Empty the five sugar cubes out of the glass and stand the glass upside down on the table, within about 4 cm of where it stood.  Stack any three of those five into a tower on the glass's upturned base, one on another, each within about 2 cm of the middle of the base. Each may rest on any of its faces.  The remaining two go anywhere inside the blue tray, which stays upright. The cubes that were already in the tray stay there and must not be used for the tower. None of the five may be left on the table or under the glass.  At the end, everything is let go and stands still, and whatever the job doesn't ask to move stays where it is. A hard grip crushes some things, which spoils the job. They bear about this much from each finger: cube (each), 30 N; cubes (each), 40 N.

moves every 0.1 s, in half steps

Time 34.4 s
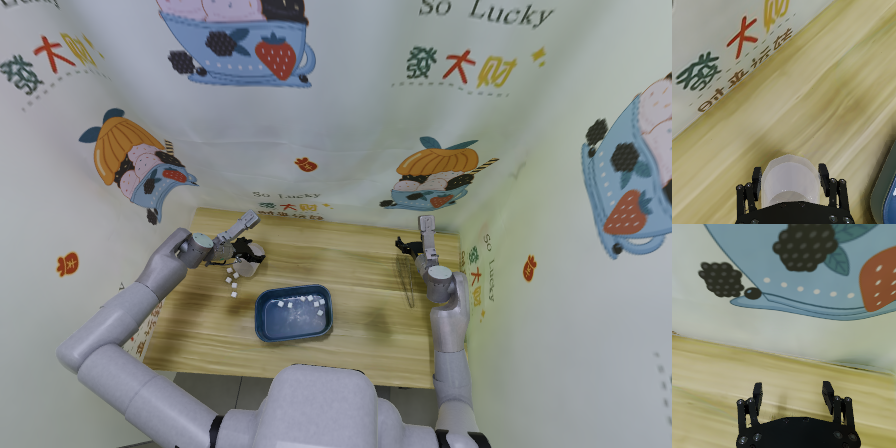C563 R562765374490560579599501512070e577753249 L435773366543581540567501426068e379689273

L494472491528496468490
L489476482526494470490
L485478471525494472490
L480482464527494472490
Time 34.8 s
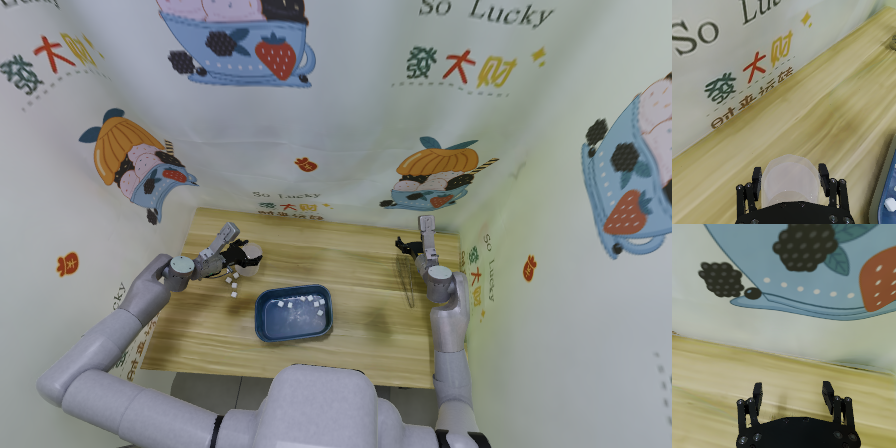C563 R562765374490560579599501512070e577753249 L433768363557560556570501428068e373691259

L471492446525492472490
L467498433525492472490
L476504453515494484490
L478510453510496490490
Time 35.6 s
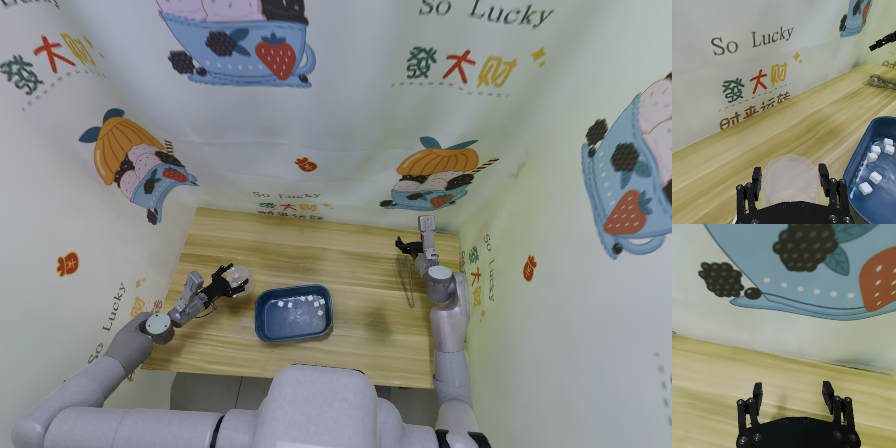C563 R562765374490560579599501512070e577753249 L425767342563529572575501434068e370692241

L485518438508496491490
L488518443505498495490
L494516444505498495490
L493516448505496495490
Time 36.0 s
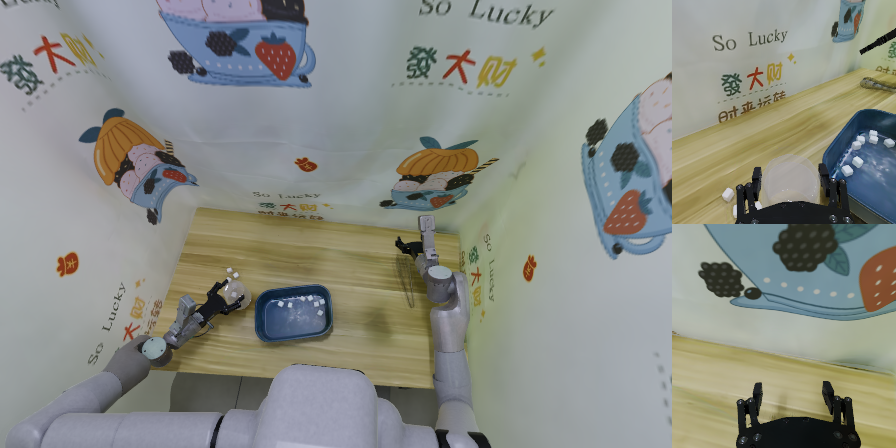C563 R562765374490560579599501512070e577753249 L422770330563523575576501436068e369691238

L497514461
L501512470
L502506476
L504506478502500498490
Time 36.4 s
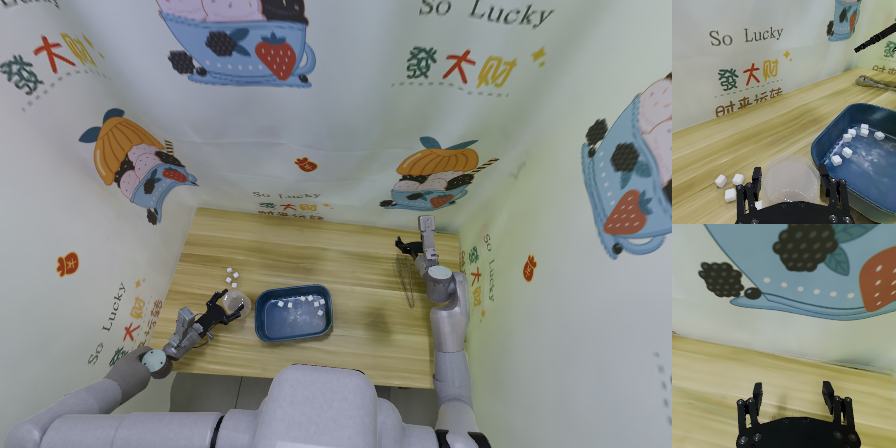C563 R562765374490560579599501512070e577753249 L422773324562521575577500436068e369691237

L501504482e500496510
L503506484
L503506484
L505504485500500498490
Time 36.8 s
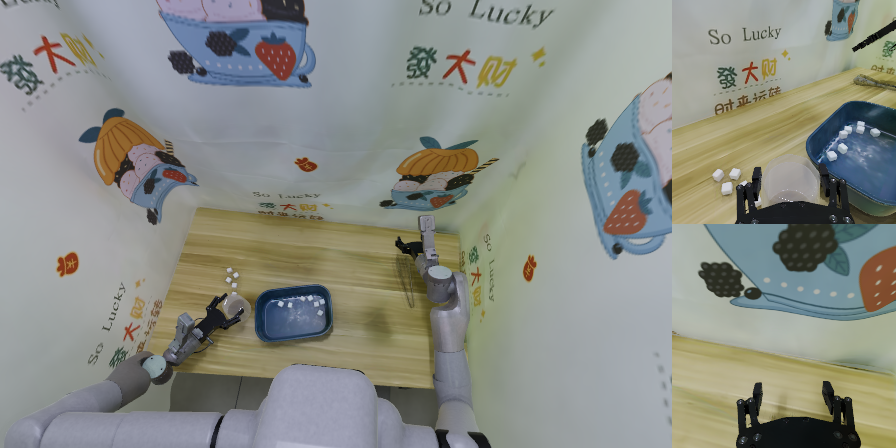C563 R562765374490560579599501512070e577753249 L422774321562521576577500437068e369690238

L504502489
L504502489
L503500494
hold
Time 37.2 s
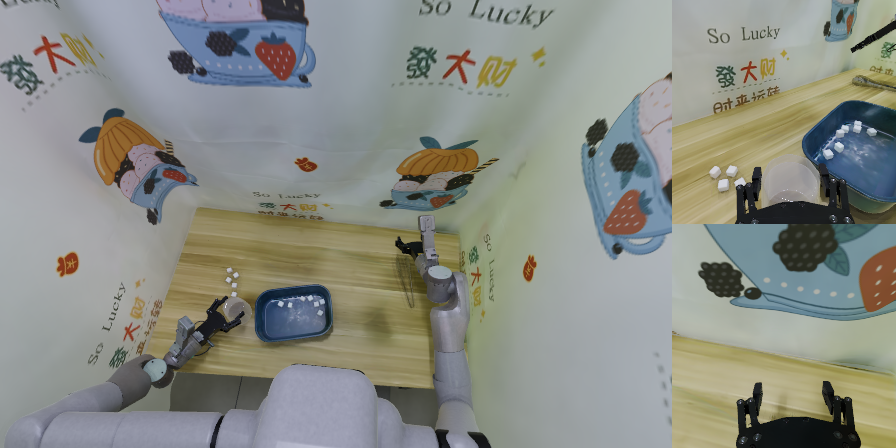C563 R562765374490560579599501512070e577753249 L423774320562520576578500437068e369691239

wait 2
L500504500
L500508500
L500514500
L500514500
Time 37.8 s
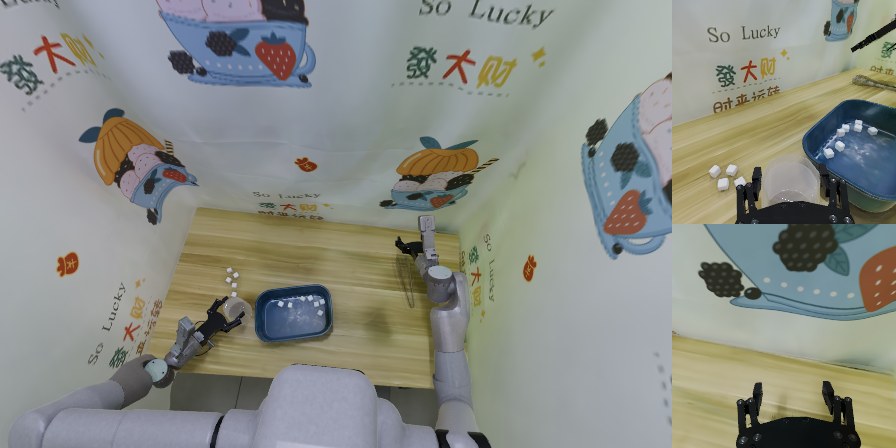C563 R562765374490560579599501512070e577753249 L423776320562520576578500437068e370691240

L500514498
L500516498
L500500500500500500490
L500500500
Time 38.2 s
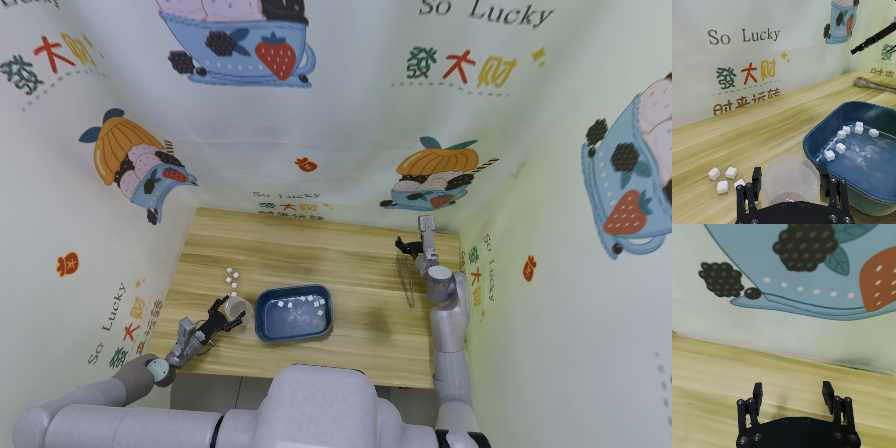C563 R562765374490560579599501512070e577753249 L423776320562518576578500437068e370692242

hold
hold
hold
L500502500500500500514
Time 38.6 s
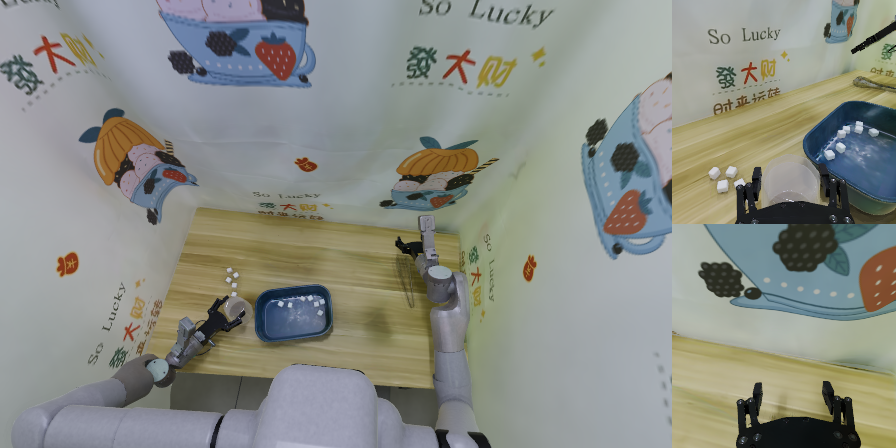C563 R562765374490560579599501512070e577753249 L423776320562518576578500437068e370692242

hold
hold
hold
hold
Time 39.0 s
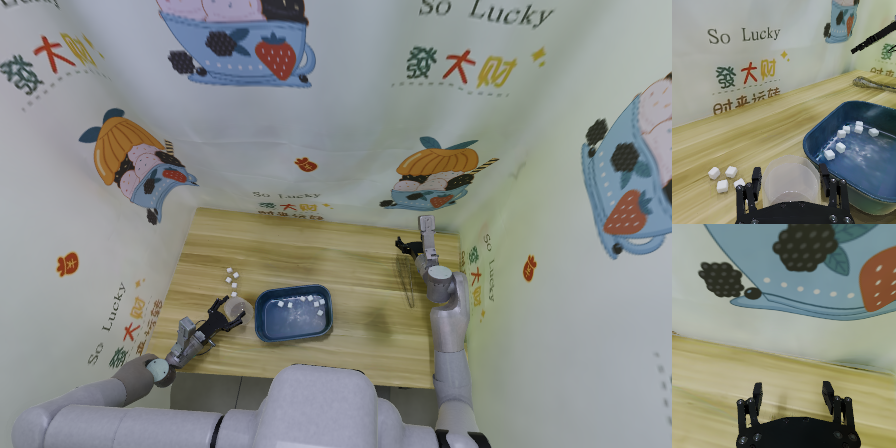C563 R562765374490560579599501512070e577753249 L423776321562518576578500437068e370692241

hold
L500474502
L500446502
L498448534490504510500
L499470563480508521500
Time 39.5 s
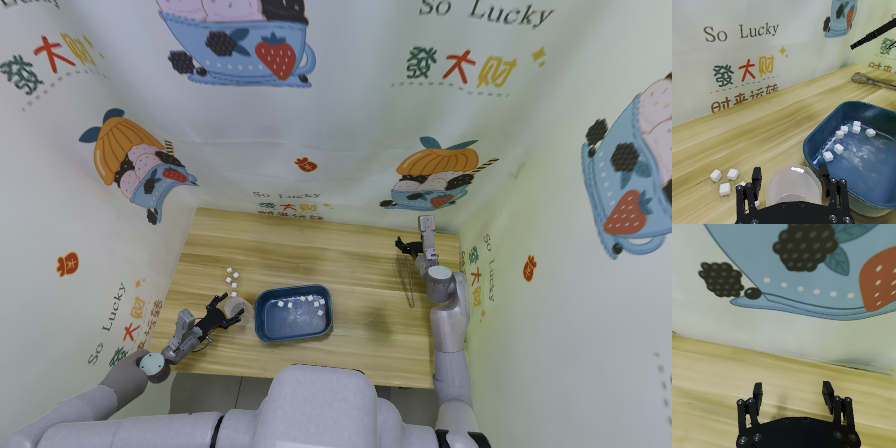C563 R562765374490560579599501512070e577753249 L423771323562528573576499435068e370688233

L500472555491506515500
L503478553489506514500
L501496561478508520500
L502482555489506514500
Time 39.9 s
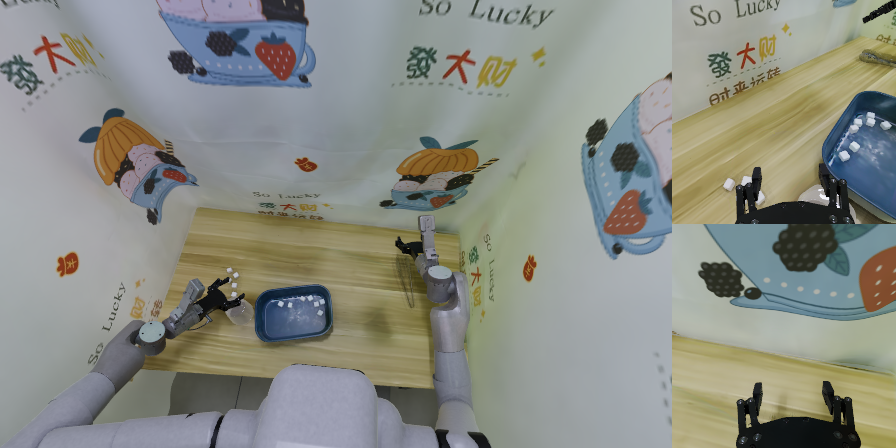C563 R562765374490560579599501512070e577753249 L423769334561544566573501432068e370688233

L501486553489508516500
L498500557478512522500
L497492564481518525460
L492496554485520528460
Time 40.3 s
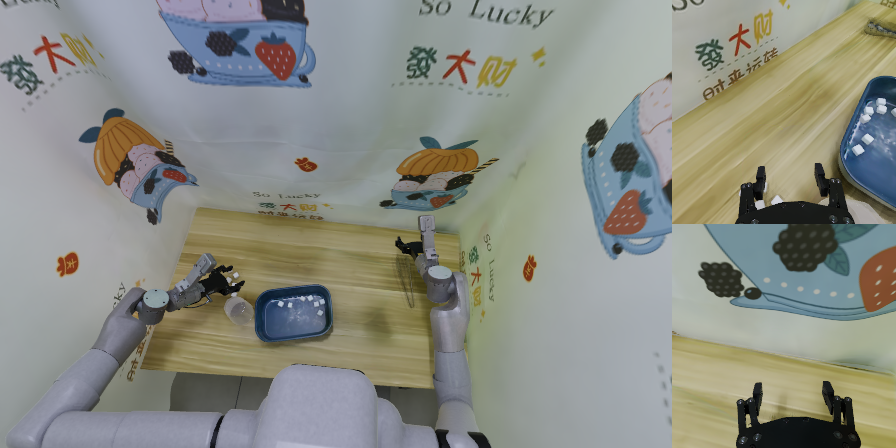C563 R562765374490560579599501512070e577753249 L422771343558563552566501425049e370691241

L485506536487522528468
L485508528489524527487
L479514517491526527500
L478516510491528525500
